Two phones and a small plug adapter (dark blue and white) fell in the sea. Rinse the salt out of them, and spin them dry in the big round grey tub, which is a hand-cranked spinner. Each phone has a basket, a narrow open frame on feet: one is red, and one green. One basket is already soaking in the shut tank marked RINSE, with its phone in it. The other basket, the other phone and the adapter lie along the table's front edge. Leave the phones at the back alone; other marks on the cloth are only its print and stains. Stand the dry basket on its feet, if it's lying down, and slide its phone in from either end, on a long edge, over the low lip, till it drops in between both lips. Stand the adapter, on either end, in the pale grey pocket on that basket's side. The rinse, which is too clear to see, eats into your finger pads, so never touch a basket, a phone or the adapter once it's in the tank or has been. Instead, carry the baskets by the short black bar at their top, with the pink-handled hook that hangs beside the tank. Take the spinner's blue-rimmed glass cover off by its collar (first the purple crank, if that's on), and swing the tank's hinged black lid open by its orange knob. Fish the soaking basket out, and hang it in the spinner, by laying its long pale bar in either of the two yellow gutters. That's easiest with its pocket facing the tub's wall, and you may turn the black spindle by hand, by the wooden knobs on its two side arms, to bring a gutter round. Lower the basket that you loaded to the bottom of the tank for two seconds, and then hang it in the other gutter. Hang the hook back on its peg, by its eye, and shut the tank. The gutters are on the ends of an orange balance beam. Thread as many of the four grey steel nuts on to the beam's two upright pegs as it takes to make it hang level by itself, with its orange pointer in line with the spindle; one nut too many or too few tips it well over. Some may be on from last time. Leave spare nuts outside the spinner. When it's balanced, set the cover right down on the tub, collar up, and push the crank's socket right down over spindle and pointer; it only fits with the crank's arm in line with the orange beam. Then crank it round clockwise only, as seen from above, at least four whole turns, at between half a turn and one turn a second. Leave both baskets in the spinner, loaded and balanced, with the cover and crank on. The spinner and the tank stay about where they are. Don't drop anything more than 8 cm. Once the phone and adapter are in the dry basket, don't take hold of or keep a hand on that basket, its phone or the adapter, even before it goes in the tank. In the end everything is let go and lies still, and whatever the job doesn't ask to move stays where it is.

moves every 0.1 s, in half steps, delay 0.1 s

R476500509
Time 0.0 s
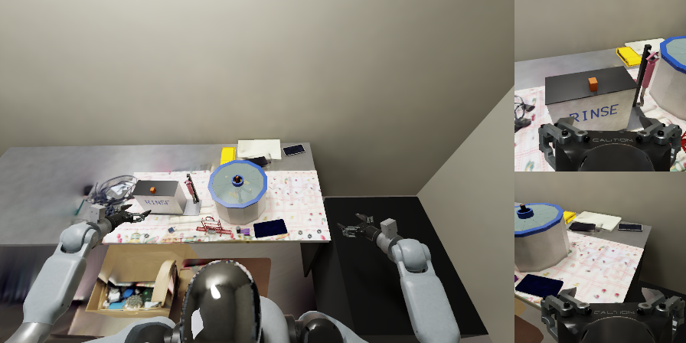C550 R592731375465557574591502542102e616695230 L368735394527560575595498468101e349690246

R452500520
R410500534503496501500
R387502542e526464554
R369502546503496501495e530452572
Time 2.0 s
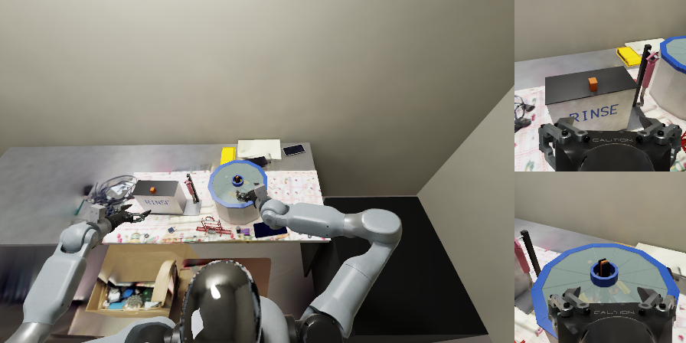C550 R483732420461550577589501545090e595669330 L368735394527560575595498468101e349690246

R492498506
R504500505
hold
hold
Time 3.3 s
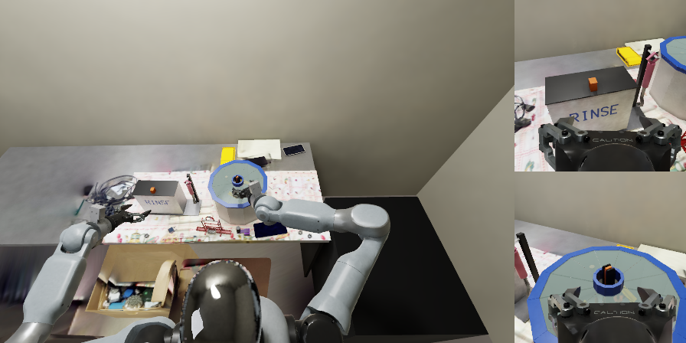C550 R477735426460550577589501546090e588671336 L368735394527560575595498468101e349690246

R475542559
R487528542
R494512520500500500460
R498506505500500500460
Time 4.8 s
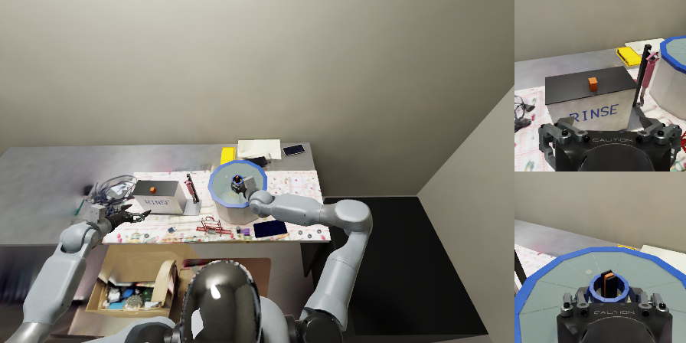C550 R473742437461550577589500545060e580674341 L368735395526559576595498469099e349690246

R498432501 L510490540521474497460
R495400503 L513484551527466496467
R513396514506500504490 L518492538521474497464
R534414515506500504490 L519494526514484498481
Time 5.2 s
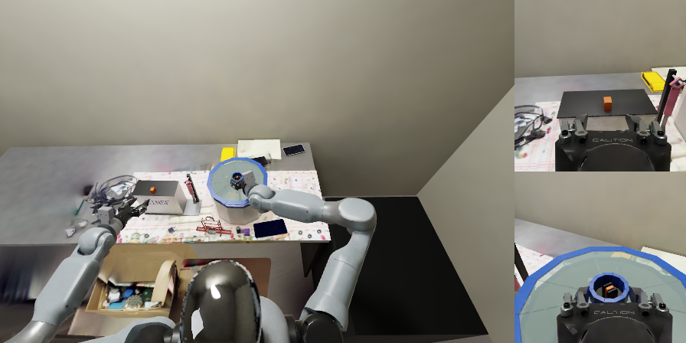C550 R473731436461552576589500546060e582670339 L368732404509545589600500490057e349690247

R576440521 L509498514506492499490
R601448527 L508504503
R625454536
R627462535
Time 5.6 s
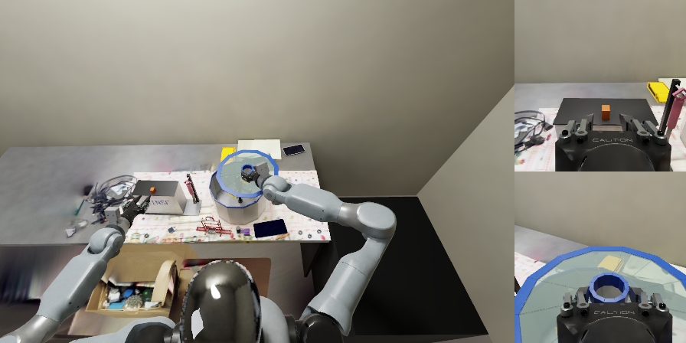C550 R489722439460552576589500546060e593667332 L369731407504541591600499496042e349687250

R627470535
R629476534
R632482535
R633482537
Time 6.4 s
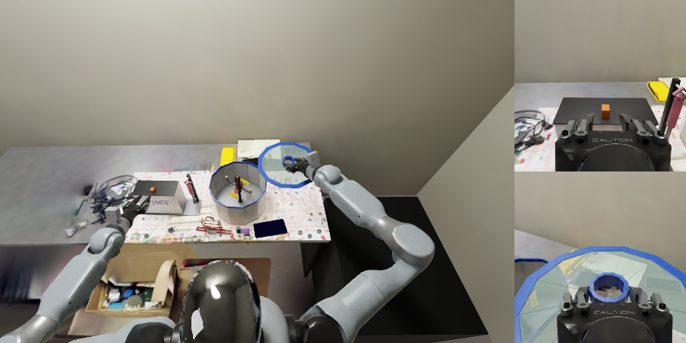C550 R537721449460551576588500547060e610668313 L369731407504541591600499496042e349687250

R586584523
R563602517
R530618508
R512620506
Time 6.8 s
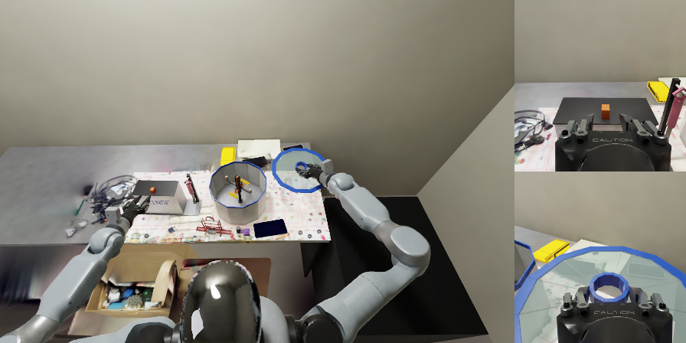C550 R556740454461551577589500545060e610675314 L369731407504541591600499496042e349687250

R502622504
R501622502
R504620503
R504616503
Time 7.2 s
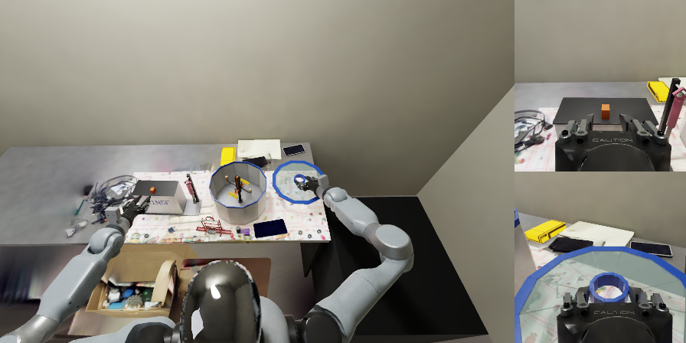C550 R556766454460551577589500546060e606684320 L369731407504541591600499496042e349687250

R504586505
R504560505e473520526
R504528509e478504524
R502518508
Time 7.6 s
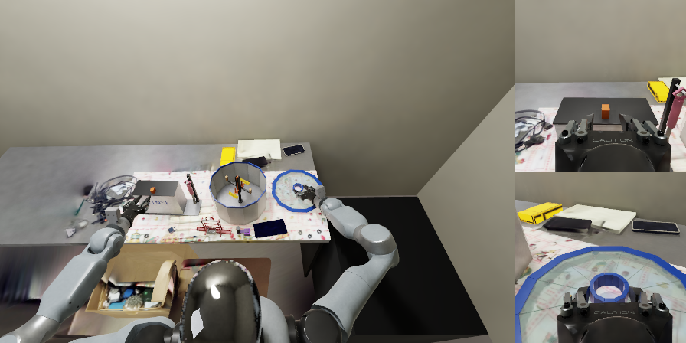C550 R556785454461551576589501545060e601692325 L369731407504541591600499496042e349687250

R502502508
hold
hold
hold
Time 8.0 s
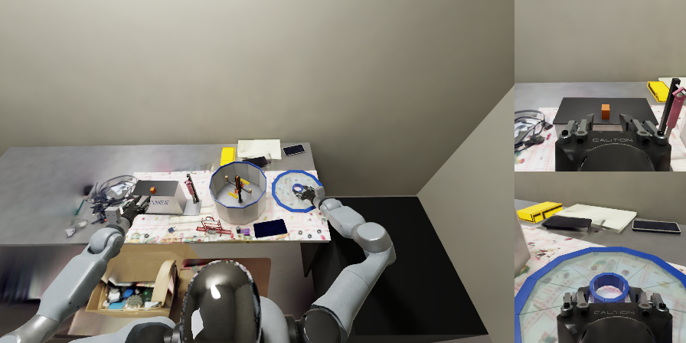C550 R556786455460550577589500546060e599692327 L369731407504541591600499496042e348686251

R503500501500500500525 L500514520511500499500
R503500501500500500525 L501528539521500499500
R509492487500500500523 L497552555524500500500
R511482473500500500508 L497556568527500501500
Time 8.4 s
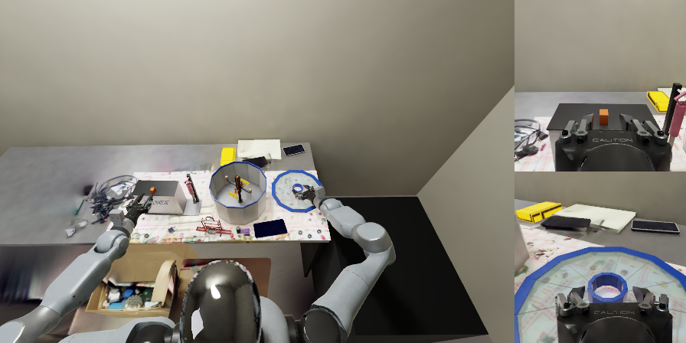C550 R557786454460550577589500546080e600692326 L371733413505530595600498495042e348680258

R522470458e531456472 L496542557515500504500
R520462449e536450463 L496524542
R517468457 L494498525503500501470
R511476466 L498496510502500499470
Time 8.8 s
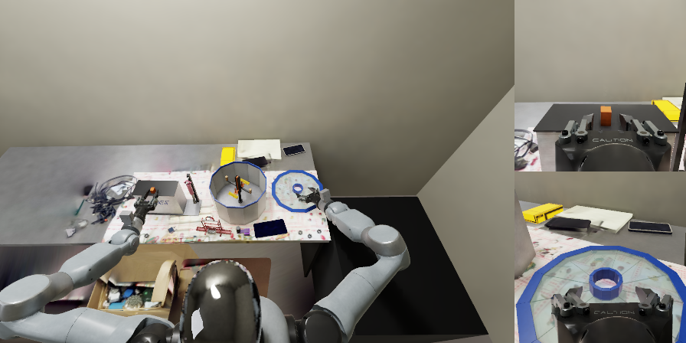C550 R562781446461550577589500545084e605685320 L371741423505522598600500495038e351669279

R500488482 L494498501500498500480
R499494494 L498494501501500502495
R497496499 L499494503
L499494503
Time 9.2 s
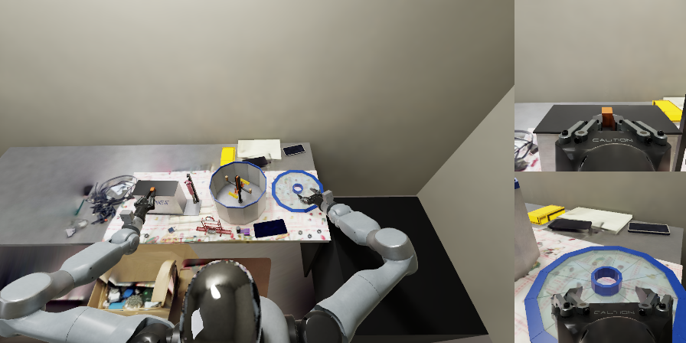C550 R562778443461550577589500545084e608683317 L370741423504522597600500496016e351669280

L501496502
L501496502502500499507
L501494502
L499494503
L499494503
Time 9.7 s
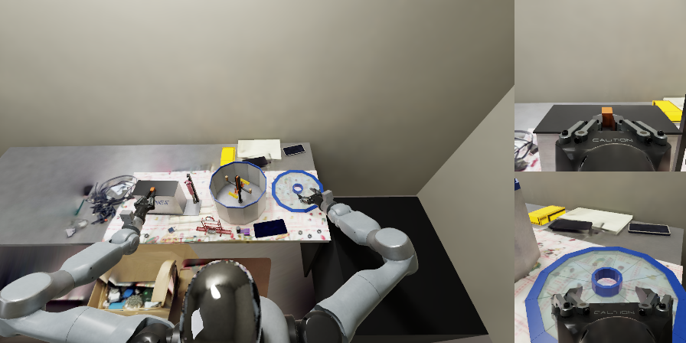C550 R562778443461550577589500545084e608683317 L370741423504522598600500496016e351668280

L499494503
L501494502
L501494502
R484484490499494498500 L500486504489500501500
R470470479497490499500 L499476507479500501500
R447440463497482499500 L500464513474500501500
R431426448496476495500 L501460517471500500500
R421410445496474495500 L500456524470500501500
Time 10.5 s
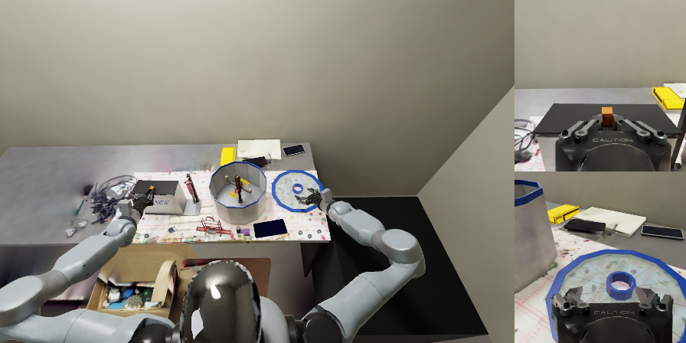C550 R556771437455553572584499554084e611678313 L370739424504539592600499496016e351665278

R414408444494474496500 L500454529470502501500
R414408441494472496500 L500454533470502503500
R416408440496472497500 L501458535470500503500
R420408443496474497500 L500462538470500503500
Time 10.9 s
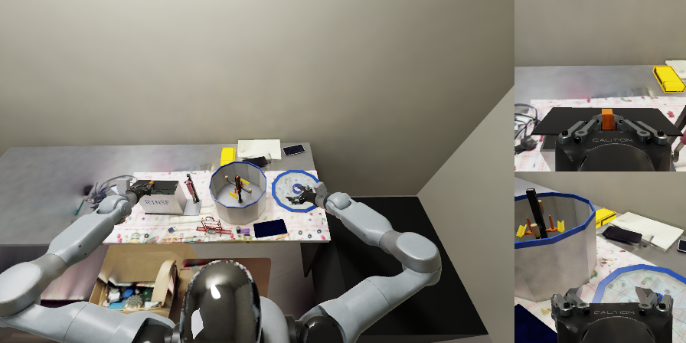C550 R541756426446558561574499567084e614671307 L370735427504559580600499495016e354657283

R417408442496472495500 L499464540470500503500
R421408446496472495500 L499470540470500501500
R425414449496474495500 L500474542470500501500
R443436463498482496500 L499480540476500500500e589452589
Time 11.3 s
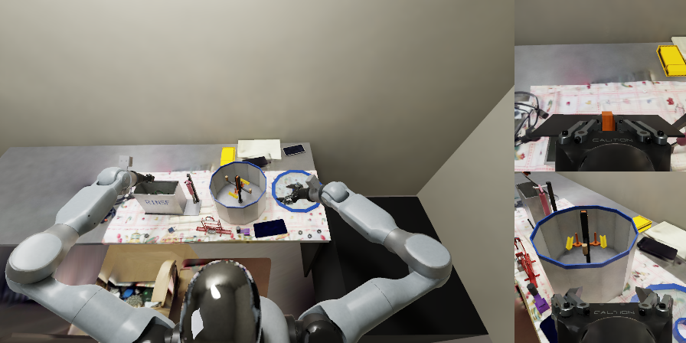C550 R525737413437563545558501581084e615664303 L371730433503580560600499495016e367645300

R459454473499488498500 L499482536480498500500e624430594
R480480485500494500500 L498488519490500502522
R489488496 L496490511500500504522
R497496499 L494496501500500500516
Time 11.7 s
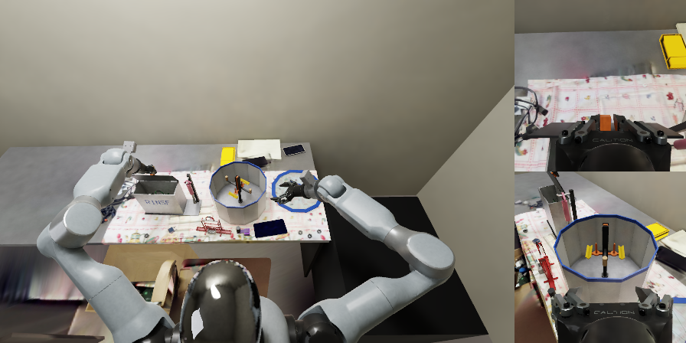C550 R518729408435564540552500585084e614661303 L371728438503586551600499496028e384636314

L496498500
L496498500
hold
hold
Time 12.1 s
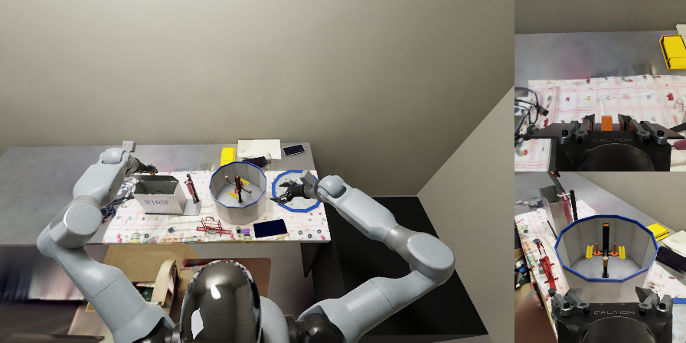C550 R518729408434564540552500585084e614661303 L371728439503586551600499495038e383635313

L497476484504498500500
L495454467509498500500
L497452453517500499500
L501472442519502498500e480450416
L504510438522502496500e475468419
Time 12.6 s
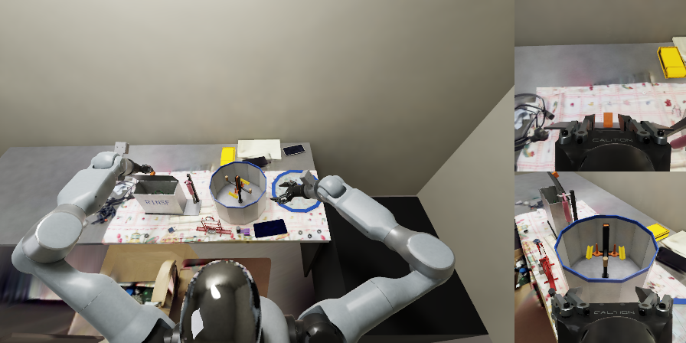C550 R518729408434564540552500585084e614661303 L370718433502580559600500496038e378631303

L501536442528500498500
L506560475521500497500
L513560514512502497500
L509518547506502499500
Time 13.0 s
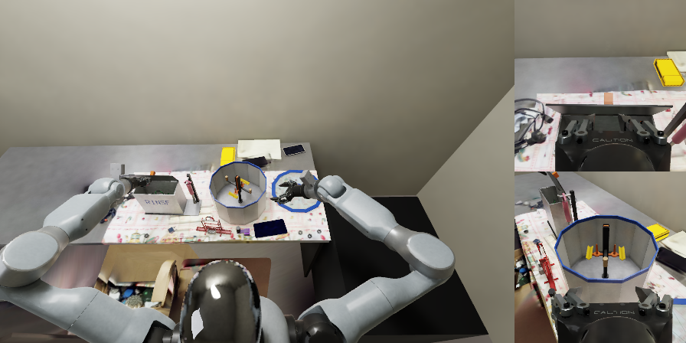C550 R518729408434564540552500585084e614661303 L369724426503570572600499496038e372629291

L500490555
Re495488504 L501474564
Re495486504 L501482557
L498492532
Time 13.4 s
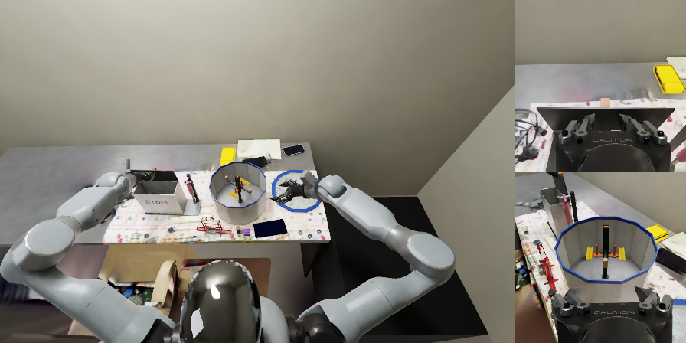C550 R518729408434564540552500585084e614660303 L371725436504568573600499495038e375632300

L497492512
L499496503e493506494
hold
hold
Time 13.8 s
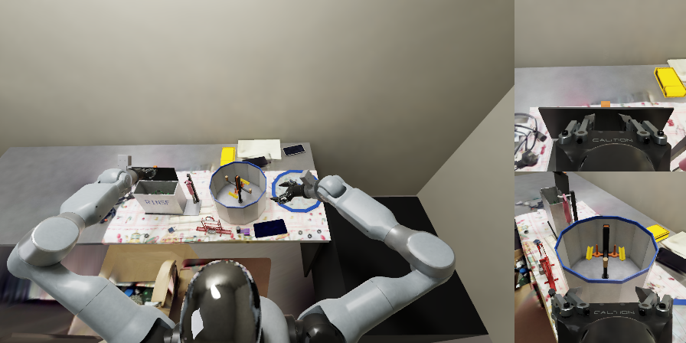C550 R518729408434564540552500585084e613659303 L371724440504568573600499495038e375633302

hold
hold
L495504480
L496510460498500501500
L499520428493500499500
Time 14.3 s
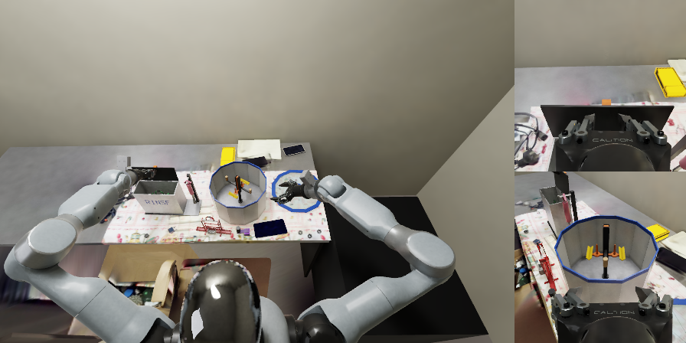C550 R518729408434564540552500585084e613659303 L370725437504568573600500495038e374633300

L502526406489500501500
L500530398489500501500
L505532398488500499500
L503526421490500498500e474506441
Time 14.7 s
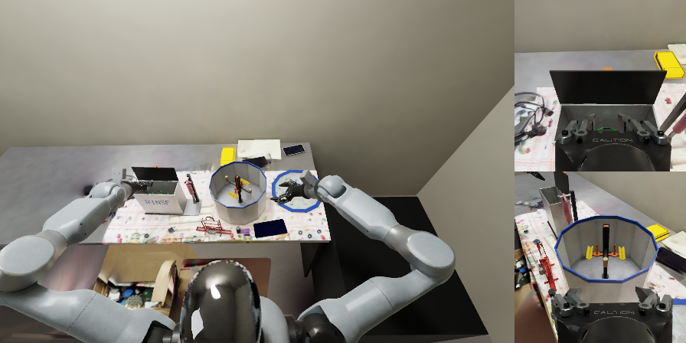C550 R518729408434564540552500585084e613659303 L369729420503572569600500496038e370631288

L506518446495502498500e480508458
L503508474
L503504492
hold
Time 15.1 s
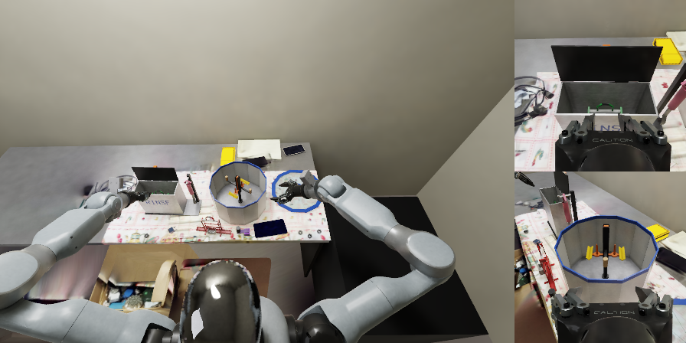C550 R518729408434564540552500585084e613659303 L369732410503575567600499496038e366631280

hold
R506524495499490498500
R512548488498478496500
R527590478497466495506
R535614475497458495506
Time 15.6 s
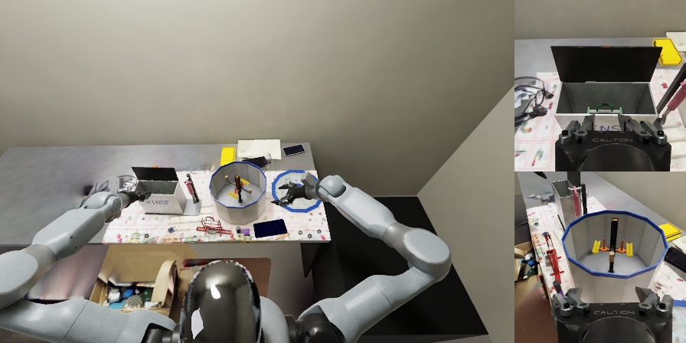C550 R518735405430565532541499591085e612660307 L369732410504574567600499496038e366631280

R544632470497454493509
R544632472496452491506
R543630475496454491508
R542624476498456492505
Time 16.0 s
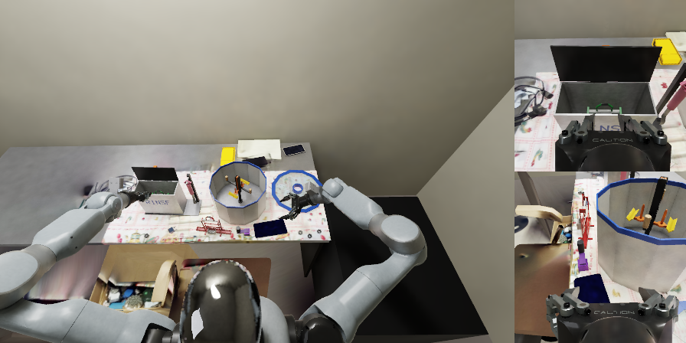C550 R524759398427568505506499600094e605666319 L369732410504574567600499496038e366631280

R536596483499468494505
R526568490497480495500
R514532498498490496500
R504510500
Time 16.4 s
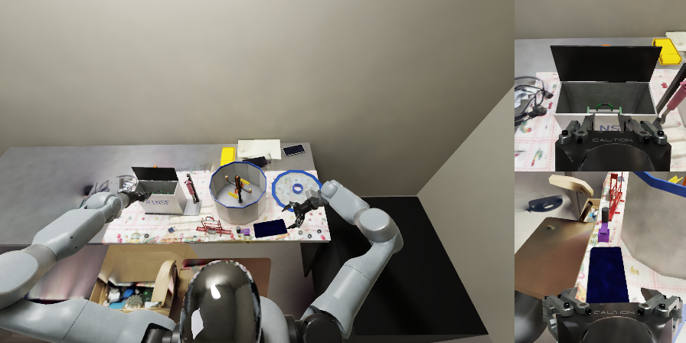C550 R530776394430570488484500599099e597674329 L369732410504574567600499496038e366631280

hold
hold
hold
R485520496
R467538491
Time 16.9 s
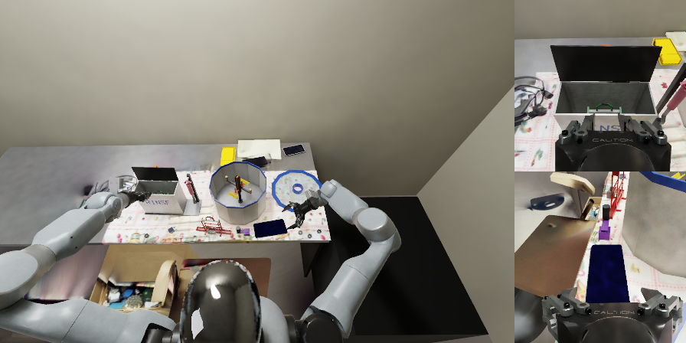C550 R530777395430571488483500599100e596674330 L369732410504574567600499496038e366631280

R446558484
R438566481
R451556481
R469538486
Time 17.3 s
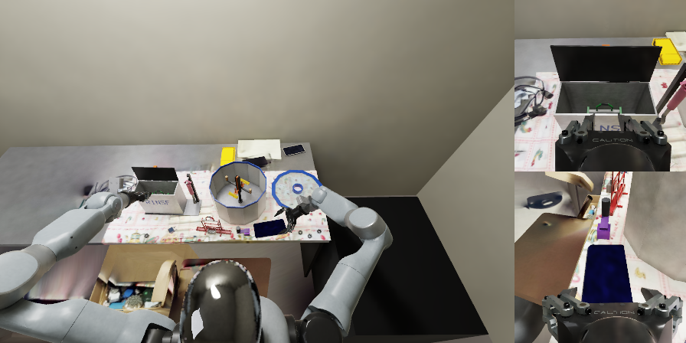C550 R519787393430570488483500599100e592679334 L369732410504574567600499496038e366631280

R487518495500500500460
R496508497500500500460
R502504499500500500460
R501504497500500500460
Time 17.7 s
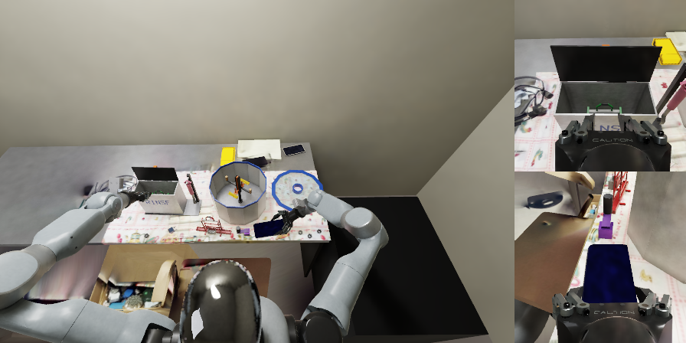C550 R517791392430570488483500599082e590681335 L369732410504574567600499496038e366631280

R501504497500500500460
R501504497499500498460
hold
R502504499
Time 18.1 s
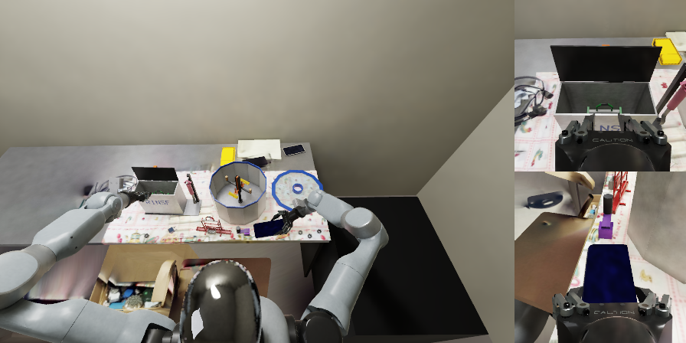C550 R517791392430570488483500599082e590680335 L369732410504574567600499496038e366631280

R502504499
hold
R501504497
R501504497
R502504499
R502504499
R501480497 L515496489497510499500
R499456498 L531492476496518497500
R476428487515494504460 L551488463497532493500
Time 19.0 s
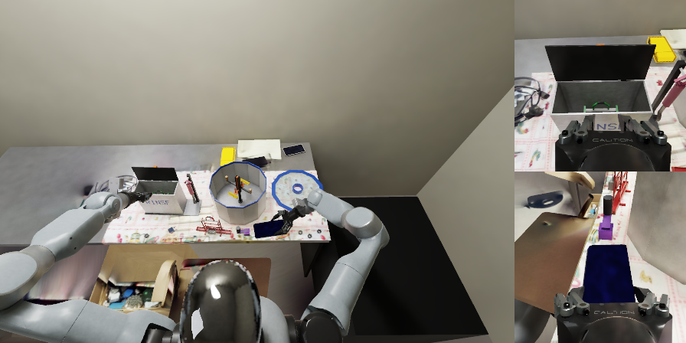C550 R517788392430571488483500599069e591678334 L372731409507575566600499490038e366631279

R452416474529488506460 L566488449495542489500
R427406453539482508460 L568484443495546489500
R500500500500500500465 L500500500500500500500
R500500500500500500482 L500500500500500500500
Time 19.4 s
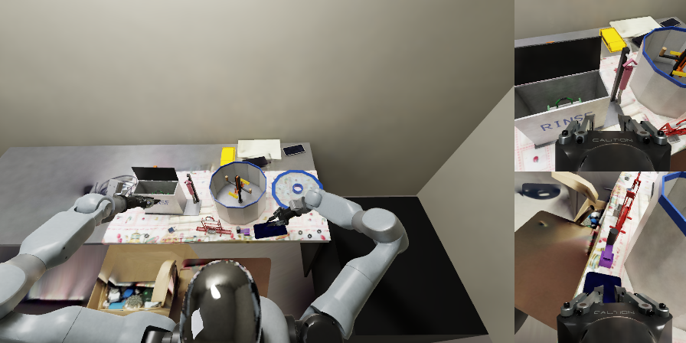C550 R509774389429570496477483596010e598668327 L383729401527576560594492466038e365631274

R507502510512500497500 L525500482496514497500
R483476492506498504500 L508496494
R496498497
hold
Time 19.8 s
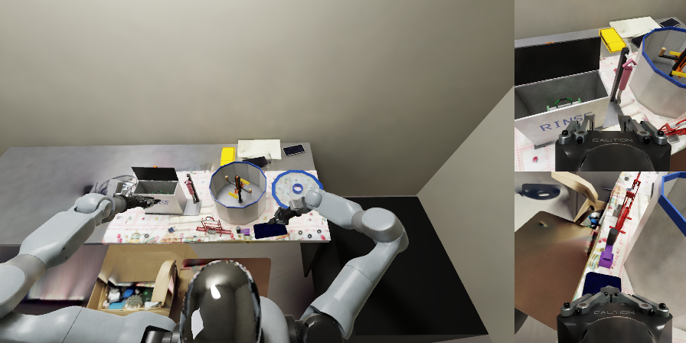C550 R509774389429571498477480595000e598668328 L385728400530576558593492463038e365632274

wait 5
R512514501496502495525
R521526503490504494525
R525532501486504493540
R528536502485504492532
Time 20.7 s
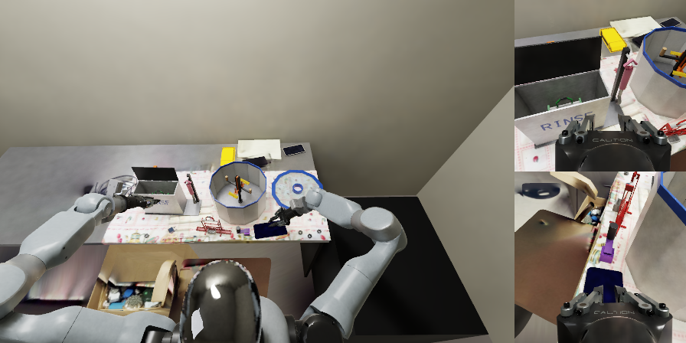C550 R512777390431572496479485597024e597669329 L385729400530576558593491464038e365632274

R527536505487504491540
R527534505487506491534
R523536502488506493540
R518538500490504494526
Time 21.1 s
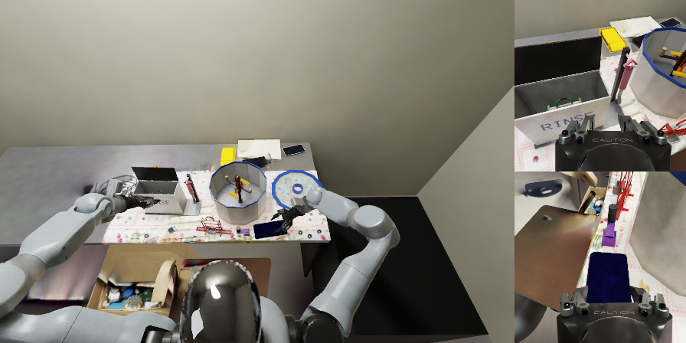C550 R517783391435575491482496598073e593671332 L385729400530576558593491464038e365632274

R501538497493502494521
R488534497496500497510
R482526491498500501506
R485522487
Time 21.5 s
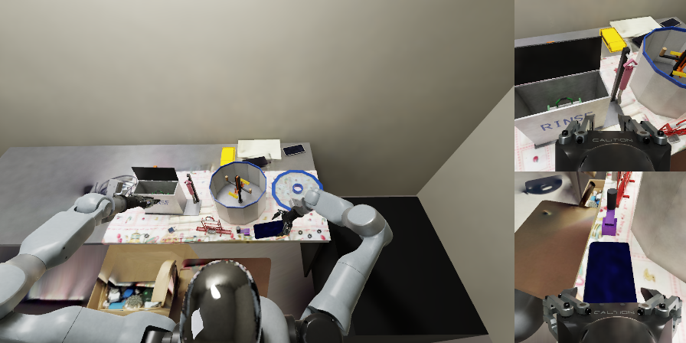C550 R517790390437577489483500599099e591674334 L385729400530576558593491464038e365632274

R491512480
R498504472
R503502474503500501500
R503502479507498501500
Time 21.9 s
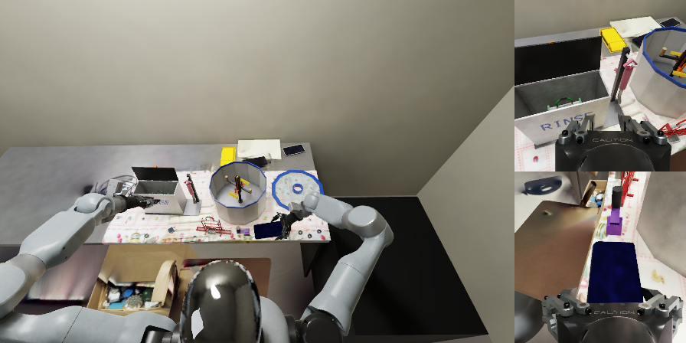C550 R516792387437577490483499599100e592675334 L385729400530576558593491464038e365632274

R501504479510498502494
R500504480510498502494
R501504479510498502493
R500502480508498503495
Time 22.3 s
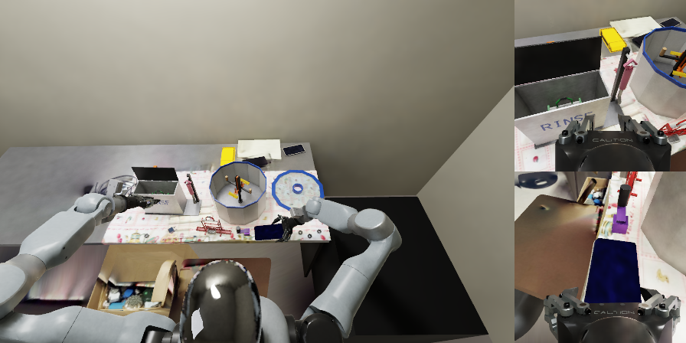C550 R517793385436577496483491598096e596673330 L385729400530576558593491464038e365632274

R499498485504500503492
R500496491501498502493
R500498496500498500460
R500500496500500500460
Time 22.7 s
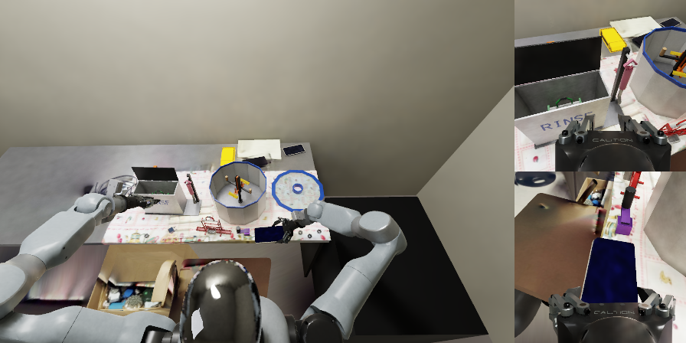C550 R518792384435576498483488598086e598673328 L385729400530576558593491464038e365632274

R500500496500500500460
R500500496498500501460
R499500498498498501460
hold
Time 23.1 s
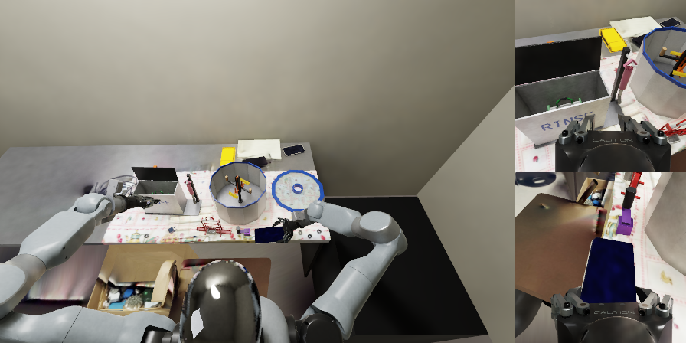C550 R518792383435576498483488598084e598673328 L385729400530576558593491464038e365632274

hold
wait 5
R497492499
R498482501
R496470511
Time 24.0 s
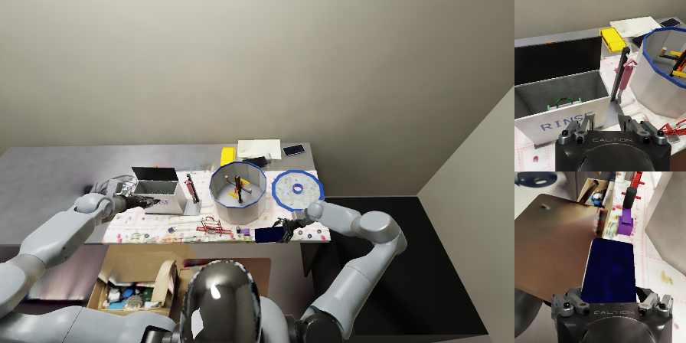C550 R518792383435576497482489598084e598673328 L385729400530576558593491464038e365632274

R496464524
R496464529
R496468529
R498480519
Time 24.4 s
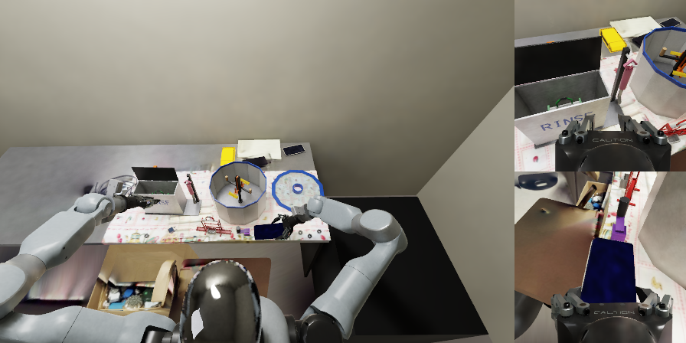C550 R517786386435576497482489598084e598671328 L385729400530576558593491464038e365632274

R499490512
R502494504
R499494503
R499494503
R499494503
R499494503
R499494503
R501496502
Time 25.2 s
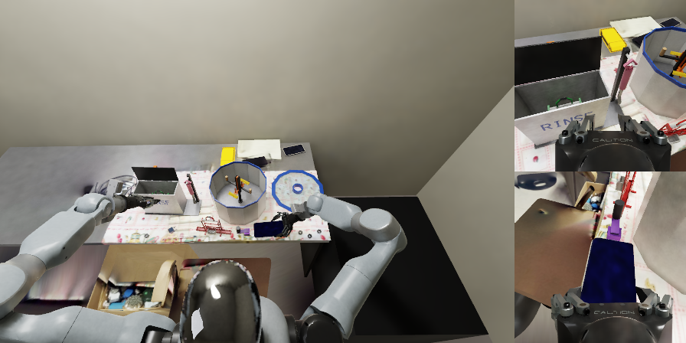C550 R517785388435576497482488598084e597670328 L385729400530576558593491464038e365632274

hold
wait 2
R489482492510498502490 L514488498498508501500
R479464483518496505490 L527478496495514504500
R460438466527492510490 L544458499493524508500
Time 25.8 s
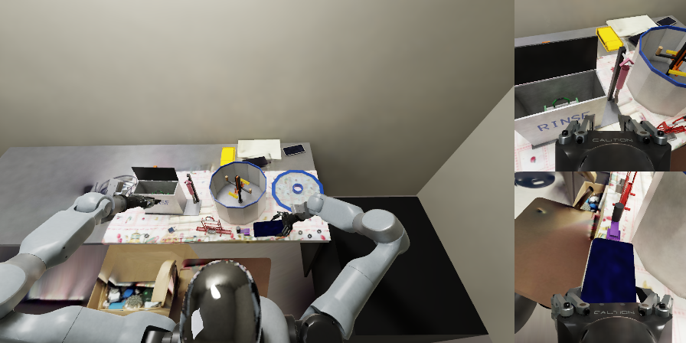C550 R516782387435576501482483597084e600669325 L387728399532577556591491461038e366630275

R448424456537490513490 L558446497488532508500
R439410447541488516490 L569430501485540510500e573438556
R437408441541488516490 L577424499484544512500e587436567
R429406449543488515490 L579420503486546513500
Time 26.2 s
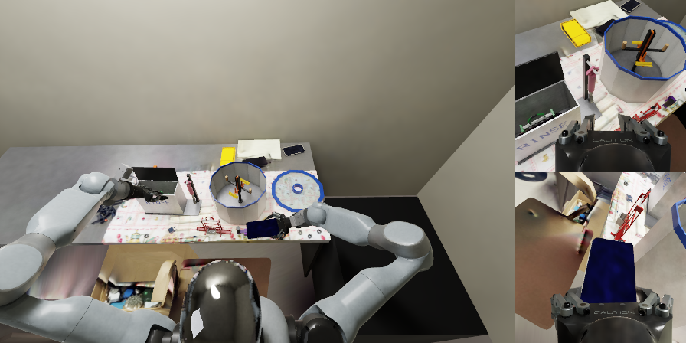C550 R507767380428567516478456587084e609665313 L401716397540583538579490439038e376622283

R427408457543486515490 L578424501485546511500
R421410473543486517490 L565434502487538510500
R420416489543488517490e506512493 L555440505489532510500e574480553
R413424508541488516490 L539458504492522506500e557486541
